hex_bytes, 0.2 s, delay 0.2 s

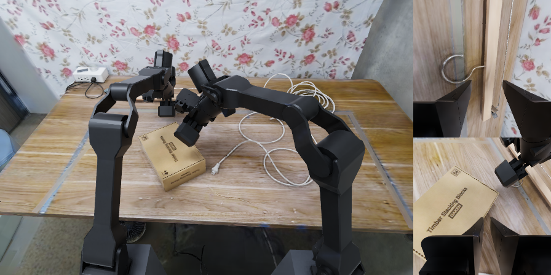R -60 497 525, -48 79 37, 44 -14 88, 10. L -148 548 744, 2 74 67, 0 -67 74, 46. Camera 627, -1 73 69, 100 1 0

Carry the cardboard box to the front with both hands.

7D87FF80481B7C986BE0283D7C97828417EE7D0750
